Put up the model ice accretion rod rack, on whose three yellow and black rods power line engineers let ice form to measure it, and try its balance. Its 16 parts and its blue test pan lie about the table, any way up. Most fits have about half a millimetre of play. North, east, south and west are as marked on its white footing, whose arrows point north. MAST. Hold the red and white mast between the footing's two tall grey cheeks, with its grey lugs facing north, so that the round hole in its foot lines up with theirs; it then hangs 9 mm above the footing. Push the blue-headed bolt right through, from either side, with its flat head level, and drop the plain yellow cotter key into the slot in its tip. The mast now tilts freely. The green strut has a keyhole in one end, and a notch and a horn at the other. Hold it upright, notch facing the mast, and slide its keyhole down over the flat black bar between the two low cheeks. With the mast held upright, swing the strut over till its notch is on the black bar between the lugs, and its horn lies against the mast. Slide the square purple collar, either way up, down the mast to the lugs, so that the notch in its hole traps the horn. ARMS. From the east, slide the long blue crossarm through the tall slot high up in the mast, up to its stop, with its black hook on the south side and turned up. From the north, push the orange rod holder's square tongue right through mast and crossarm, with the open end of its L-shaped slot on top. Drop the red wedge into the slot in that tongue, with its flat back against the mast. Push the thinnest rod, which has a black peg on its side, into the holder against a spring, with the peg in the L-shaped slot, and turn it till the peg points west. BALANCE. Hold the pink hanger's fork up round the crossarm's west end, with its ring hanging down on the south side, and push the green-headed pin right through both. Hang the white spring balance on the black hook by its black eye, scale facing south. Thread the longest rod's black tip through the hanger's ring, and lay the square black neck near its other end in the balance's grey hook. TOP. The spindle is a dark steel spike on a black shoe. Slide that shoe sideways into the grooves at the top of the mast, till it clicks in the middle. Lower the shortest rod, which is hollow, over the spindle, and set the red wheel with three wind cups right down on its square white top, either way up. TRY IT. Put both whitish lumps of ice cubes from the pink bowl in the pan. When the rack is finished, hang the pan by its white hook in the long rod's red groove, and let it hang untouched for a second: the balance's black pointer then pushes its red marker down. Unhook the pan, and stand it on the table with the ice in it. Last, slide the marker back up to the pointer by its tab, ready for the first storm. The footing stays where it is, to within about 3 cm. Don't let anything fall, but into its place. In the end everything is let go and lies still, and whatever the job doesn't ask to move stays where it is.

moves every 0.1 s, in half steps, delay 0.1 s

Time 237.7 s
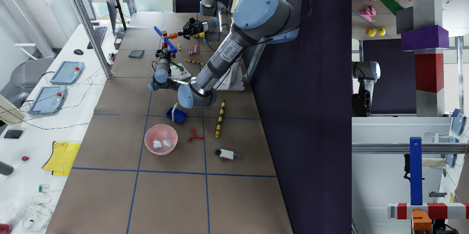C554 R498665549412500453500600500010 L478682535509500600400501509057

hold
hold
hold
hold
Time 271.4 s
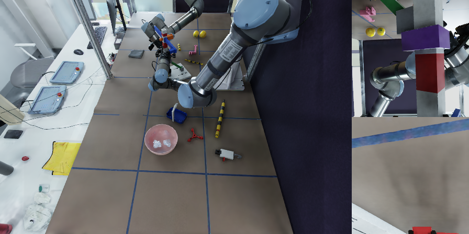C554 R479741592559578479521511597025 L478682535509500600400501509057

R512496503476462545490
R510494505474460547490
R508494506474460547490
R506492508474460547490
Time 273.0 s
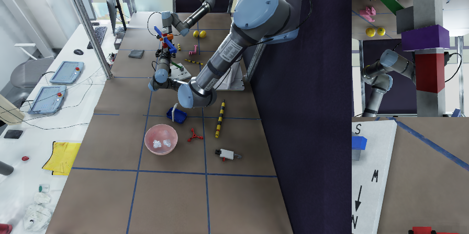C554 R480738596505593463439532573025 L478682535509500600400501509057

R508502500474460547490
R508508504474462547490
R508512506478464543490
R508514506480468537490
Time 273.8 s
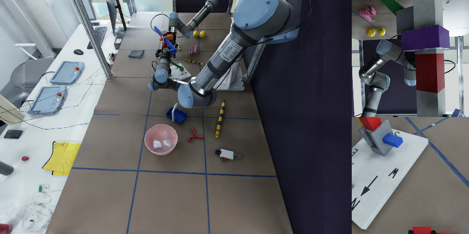C554 R480740596488583446413517546025 L478682535509500600400501509057

R506512504491484519490
R506512504491486517490
R506512504491486515490
R506510504493488514490
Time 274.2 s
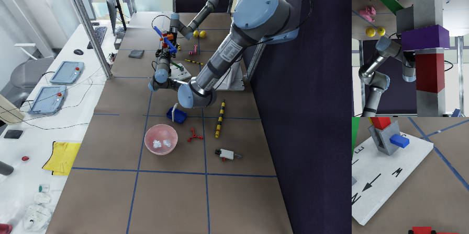C554 R481741597485580441409512540025 L478682535509500600400501509057

R506510504493488512490
R506510502493488512490
R506510502493488512490
R506510502493488512490
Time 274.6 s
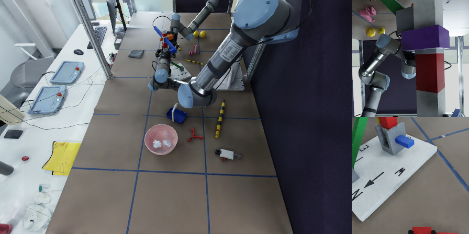C554 R481742597483577438407508535025 L478682535509500600400501509057

R504508502493488512490
R504508502495490512490
R504508502495490512490
R504508502495490512490
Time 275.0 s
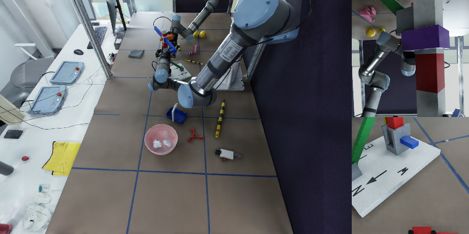C554 R481743598482574435405504531025 L478682535509500600400501509057

R504508500495490510490
R504506500496494506490
R504506498498496504490
R504504498
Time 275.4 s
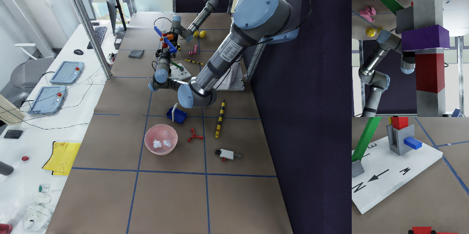C554 R481743598481572433404500527025 L478682535509500600400501509057

R504502498
R504502498
hold
hold
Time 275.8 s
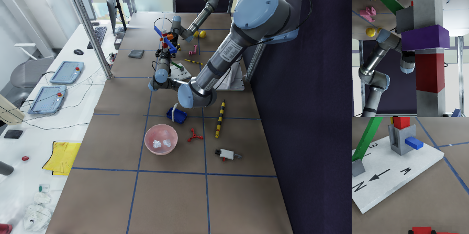C554 R482744597481571433404499526025 L478682535509500600400501509057

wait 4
R500502502
R500504502
R500506502
R498506500
R498508500
R498508500
R500508500
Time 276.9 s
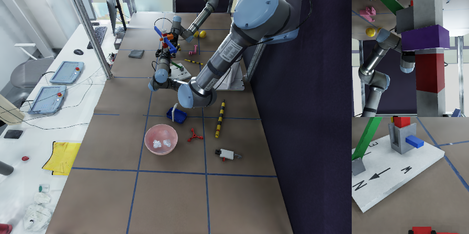C554 R482744598481572433404499527025 L478682535509500600400501509057

R500508500
R500510500
R500510500
R500510500
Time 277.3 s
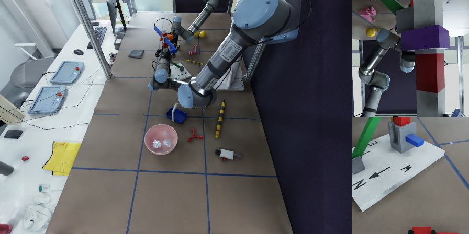C554 R482745598481572433404499527025 L478682535509500600400501509057

R500508500
R498508500
R498508498
R498508498
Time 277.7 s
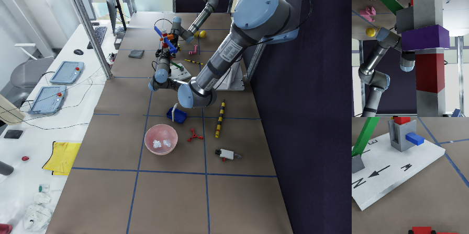C554 R482746598481572433404499527025 L478682535509500600400501509057

R500508498
R500508500
R500510500
R500510500
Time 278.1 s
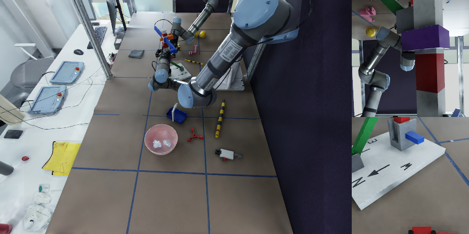C554 R482747598481572433404499527025 L478682535509500600400501509057

R500508500
R500508500
R498508500
R498508500
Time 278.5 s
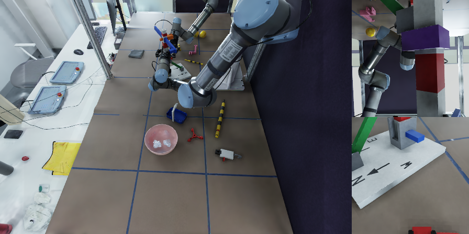C554 R482748598481572433404499527025 L478682535509500600400501509057

R498508498
R500506498
R500504498
hold
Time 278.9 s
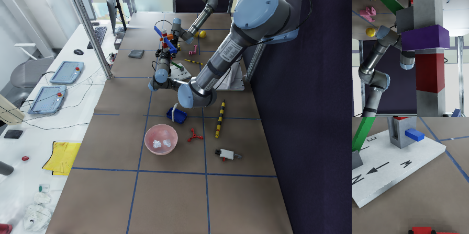C554 R482749598481572433404499527025 L478682535509500600400501509057

hold
hold
R500500500500500500515
R500500500500500500515
R500500500500500500515
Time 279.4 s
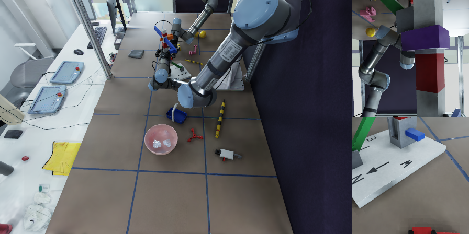C554 R482749598481571433404499526025 L478682535509500600400501509057

R500500500500500500515
R500500500500500500510
hold
hold
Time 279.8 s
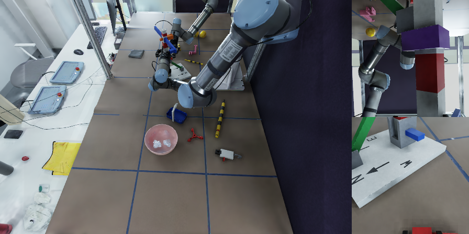C554 R482749598481571433404499526039 L478682535509500600400501509057

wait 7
R503490510
R505482518
R510464534500506500500
R512448545500510500500
R514448541498524502500
R516454531498534504500
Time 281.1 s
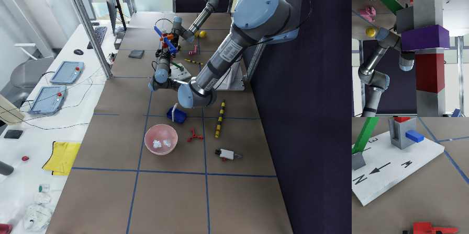C554 R483746600480571433404500528039 L478682535509500600400501509057

R515466515496546506500
R516480501496554506500
R516486491494560506500
R515492487494564508500
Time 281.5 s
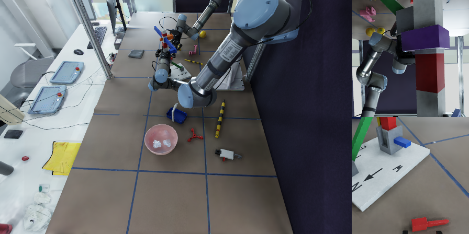C554 R485742603467570437410498544039 L478682535509500600400501509057

R515494485494566508500
R515494483494566508500
R517494483496566508500
R517494483496566508500
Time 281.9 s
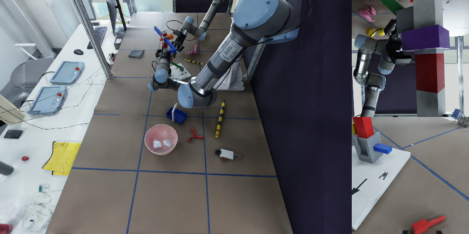C554 R486741601449568447426497567039 L478682535509500600400501509057

R517494483496566508500
R517494485494566508500
R517494485494566508500
R517494485494564508500
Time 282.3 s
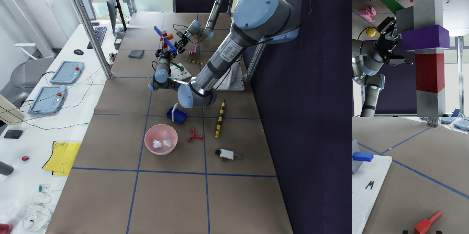C554 R488741599434565462447496585039 L478682535509500600400501509057

R513494487496550506500
R513494485496546506500
R511494485496544506500
R511496487496540506500
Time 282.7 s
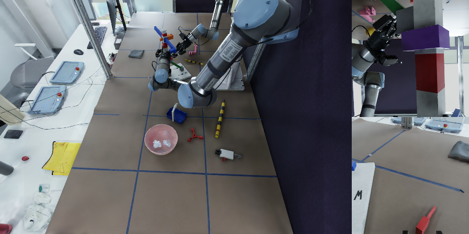C554 R490741597426563478468496595039 L478682535509500600400501509057

R511496487496540506500
R511496487496538506500
R509496489496538504500
R509496489498532504500
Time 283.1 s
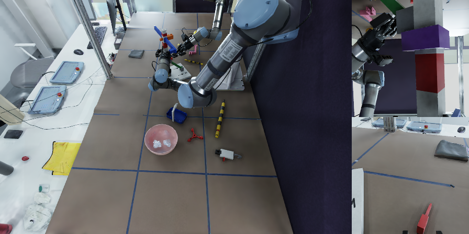C554 R491740596421561490485497599039 L478682535509500600400501509057

R508496492498530504500
R508496492498528504500
R508496492498526504500
R506496492498524504500
